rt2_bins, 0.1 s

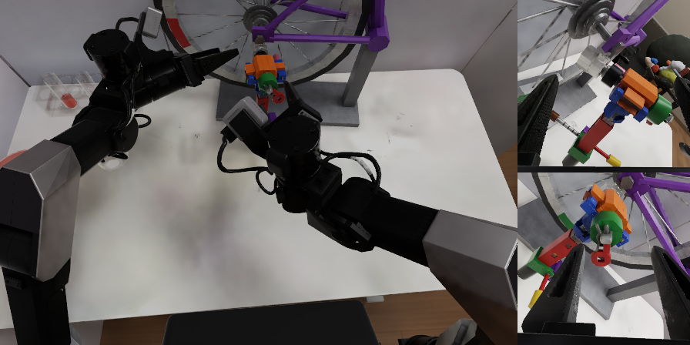R 411 -52 268, 97 10 -21, 22 -68 70, 53. L 523 35 263, 47 -88 -3, -68 -38 63, 98. Camera 87 -3 696, 42 -3 -91, -7 -100 0

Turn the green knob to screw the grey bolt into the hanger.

0 131 128 129 125 126 128 119 128 128 129 128 128 128 0
